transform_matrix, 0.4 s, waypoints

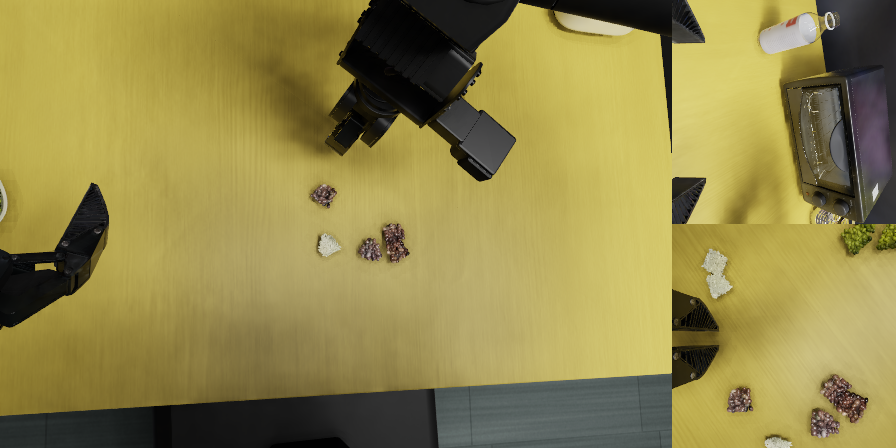R 337 39 40, 0 0 -100, -80 59 0, 14. L 265 331 202, 78 -22 -59, -27 -96 0, 108. Camera 150 199 704, 12 -22 -97, -2 -98 22
right matrix: -0.595 -0.804 0.001 0.337 -0.804 0.595 0.001 0.039 -0.001 0.000 -1.000 0.040; gripper: 0.014
left matrix: 0.566 -0.275 0.777 0.265 -0.163 -0.962 -0.221 0.331 0.808 -0.002 -0.589 0.202; gripper: 0.108

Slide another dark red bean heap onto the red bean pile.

right matrix: -0.643 -0.766 -0.004 0.310 -0.766 0.643 0.000 0.065 0.002 0.003 -1.000 0.038; gripper: 0.013
